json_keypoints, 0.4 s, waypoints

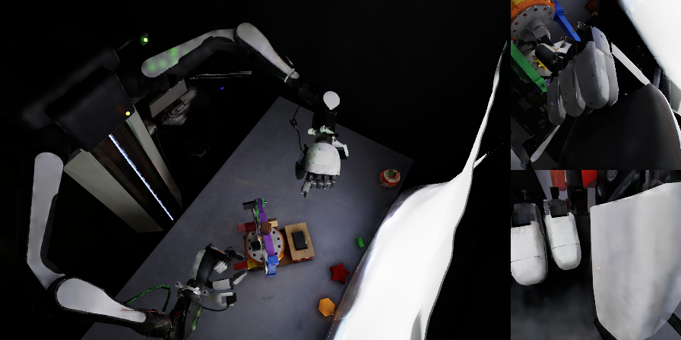R 425 -45 63, 70 67 -25, 70 -72 1, 28, tips 11 97 78, 9 43 83, 20 75 15, 38 74 5, 55 71 -2. L 458 227 201, -36 -49 -80, 62 -76 18, 33, tips 22 -100 76, 22 -41 77, 18 -72 14, 37 -71 2, 52 -70 -7. Camera 555 -161 951, -28 41 -87, 83 56 0
{"right": {"points": [341.3, -125.9, 92.9, 408.0, -27.8, 63.0, 441.6, -62.3, 63.5], "thumb": [10.8, 97.1, 77.6], "index": [9.2, 43.4, 82.8], "middle": [19.6, 74.5, 14.5], "ring": [37.8, 73.5, 5.3], "little": [55.3, 70.6, -2.3]}, "left": {"points": [500.6, 285.5, 296.3, 474.1, 207.2, 205.4, 441.4, 247.2, 195.7], "thumb": [22.1, -99.7, 75.9], "index": [21.9, -40.9, 76.7], "middle": [18.4, -72.5, 13.9], "ring": [36.6, -71.5, 2.5], "little": [51.6, -70.2, -6.6]}}

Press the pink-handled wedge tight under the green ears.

{"right": {"points": [306.0, -162.6, 114.8, 370.0, -62.0, 84.1, 408.4, -101.1, 84.9], "thumb": [10.9, 96.6, 77.5], "index": [9.2, 43.9, 82.6]}, "left": {"points": [500.7, 285.3, 296.2, 475.5, 205.3, 205.7, 440.0, 248.6, 195.3], "thumb": [22.2, -99.2, 75.9], "little": [51.7, -70.2, -6.5]}}
